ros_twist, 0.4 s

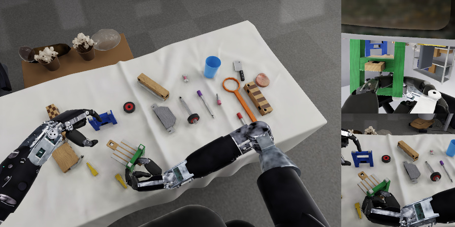R 323 45 63, 82 57 -8, -57 82 -5, 15, tips 27 23 142, 16 61 140, 2 26 75, -14 30 76, -32 34 79. L 457 100 119, -17 -55 -82, 89 -44 12, 58, tips -15 6 142, -6 87 138, 6 33 70, 22 35 69, 39 39 69. Camera 125 -7 764, 41 -18 -89, -39 -92 1

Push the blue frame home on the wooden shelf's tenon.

right_twist: {linear: {x: 0.000, y: 0.000, z: 0.000}, angular: {x: 0.00, y: 0.00, z: 0.00}}
right_gripper: {position: 0.000}
right_thumb: {thumb_x: 0.000, thumb_y: 0.000, thumb_z: 0.000}
right_index: {index_x: 0.000, index_y: 0.000, index_z: 0.000}
right_middle: {middle_x: 0.000, middle_y: 0.000, middle_z: 0.000}
right_ring: {ring_x: 0.000, ring_y: 0.000, ring_z: 0.000}
right_little: {little_x: 0.000, little_y: 0.000, little_z: 0.000}
left_twist: {linear: {x: 0.103, y: 0.074, z: -0.007}, angular: {x: -0.92, y: 0.44, z: 0.64}}
left_gripper: {position: 0.036}
left_thumb: {thumb_x: 0.000, thumb_y: 0.021, thumb_z: -0.001}
left_index: {index_x: 0.001, index_y: -0.018, index_z: -0.001}
left_middle: {middle_x: 0.000, middle_y: 0.000, middle_z: 0.000}
left_ring: {ring_x: 0.000, ring_y: 0.000, ring_z: 0.000}
left_little: {little_x: 0.000, little_y: 0.000, little_z: 0.000}
